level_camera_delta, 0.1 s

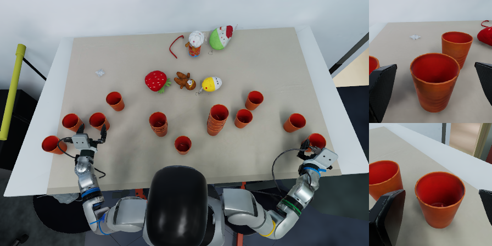R 508 773 214, 54 26 80, 83 1 -56, 81. L -364 772 299, -1 10 100, 100 -1 1, 81. Camera 872, 0 93 38, 100 0 0

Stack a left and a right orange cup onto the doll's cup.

R509511510499499499501 L501513513500500500501
